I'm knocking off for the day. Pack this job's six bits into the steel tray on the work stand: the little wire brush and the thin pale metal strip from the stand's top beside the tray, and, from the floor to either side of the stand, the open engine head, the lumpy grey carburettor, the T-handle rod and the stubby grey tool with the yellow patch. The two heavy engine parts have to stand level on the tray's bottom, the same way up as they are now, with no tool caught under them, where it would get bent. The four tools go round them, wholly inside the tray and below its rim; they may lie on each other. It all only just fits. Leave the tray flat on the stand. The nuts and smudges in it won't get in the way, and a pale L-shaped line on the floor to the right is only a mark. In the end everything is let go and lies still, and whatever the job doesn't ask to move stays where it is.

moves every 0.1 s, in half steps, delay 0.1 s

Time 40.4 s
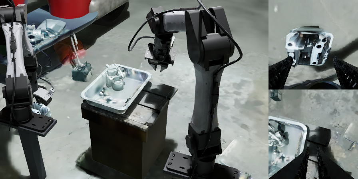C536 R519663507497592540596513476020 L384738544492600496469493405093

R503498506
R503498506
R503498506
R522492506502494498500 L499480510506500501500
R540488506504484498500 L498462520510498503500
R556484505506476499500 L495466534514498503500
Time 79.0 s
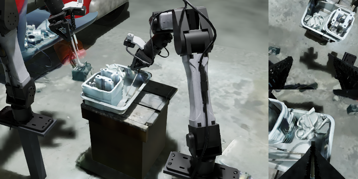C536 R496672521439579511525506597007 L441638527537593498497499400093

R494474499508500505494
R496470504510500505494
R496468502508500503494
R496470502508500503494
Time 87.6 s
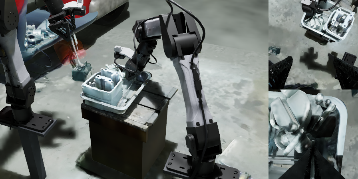C536 R492685524460591512536504593007 L441638527537593498497499400093

R516522500499502490494
R512520499499500492494
R512518499499500494494
R510518499499500494494
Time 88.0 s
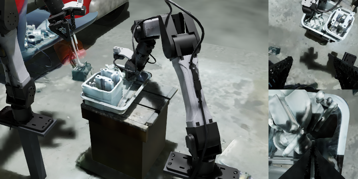C536 R492685524462592512535502593007 L441638527537593498497499400093

R510518499499500494494
R510518499499500494494
R510518499499500494494
R512518499497500494494
R510518499497500494514
R510518499498500496511
R510516499498502496508
R504502498
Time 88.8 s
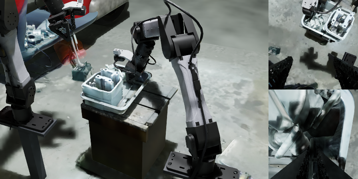C536 R493687524465593511536502593018 L441638527537593498497499400093

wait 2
R500472500506500505500
R500442504514500505500
R499396508523500510500
R501352510535500513500
R497358512533498515500
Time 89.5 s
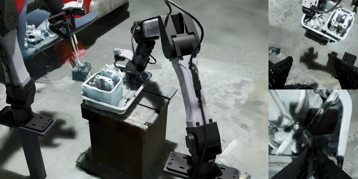C536 R494683524466593515536499593018 L441638527537593498497499400093

R518360502531508515500
R541380490523516512500
R565412474513526511500
R575428471509532511500
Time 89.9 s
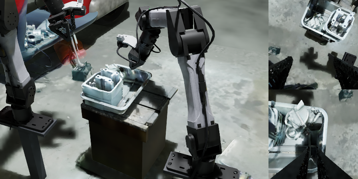C536 R499669523465590525542491590018 L441638527537593498497499400093

R573444469505534511500
R569454468503534508500
R569458468503534508500
R572458465503534508500
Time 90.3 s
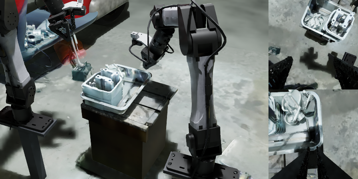C536 R512667517470591527558495582018 L441638527537593498497499400093

R576458465505534509500
R576460463505534509500
R574462461503534508500
R572466461501534506500
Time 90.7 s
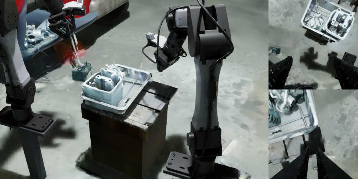C536 R526666511474592529572498570018 L441638527537593498497499400093

R574468459501534506500
R573472451497534506500
R576474445495534506500
R574476443495534506500
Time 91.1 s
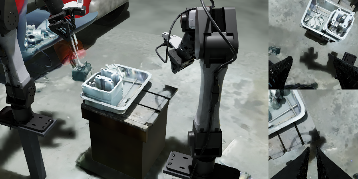C536 R539665506479593531583500555018 L441638527537593498497499400093

R572478441493534505500
R570480440493532505500
R570482440493532505500
R568484438493532505500
